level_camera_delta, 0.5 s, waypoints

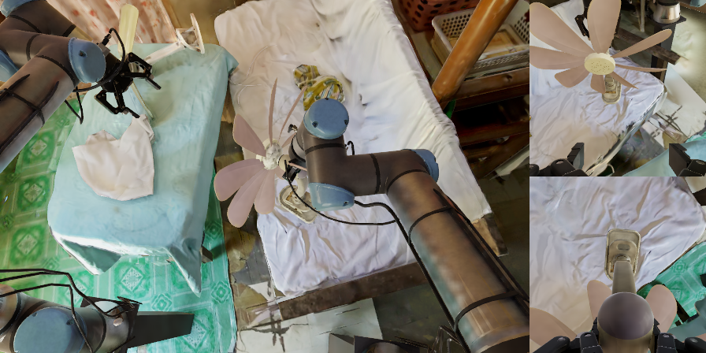R 40 778 357, -15 98 14, -53 4 -85, 48. L -330 656 489, 60 76 -25, -51 11 -85, 88. Camera 1026, -5 92 39, 100 5 0

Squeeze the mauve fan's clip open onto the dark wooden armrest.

R517431473498447501460 L500500500500500500500
